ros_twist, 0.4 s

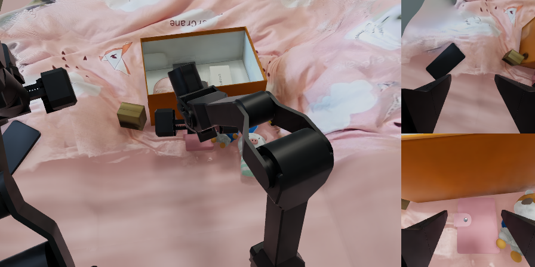R 400 -63 96, 56 -3 -83, -7 -100 -1, 84. L 319 251 290, 46 12 -88, 26 -96 0, 67. Camera -119 0 775, 58 -8 -81, -14 -99 0

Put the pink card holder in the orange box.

right_twist: {linear: {x: -0.001, y: 0.000, z: -0.037}, angular: {x: 0.02, y: 0.02, z: 0.04}}
right_gripper: {position: 0.047}
left_twist: {linear: {x: 0.000, y: 0.000, z: 0.000}, angular: {x: 0.00, y: 0.00, z: 0.00}}
left_gripper: {position: 0.067}
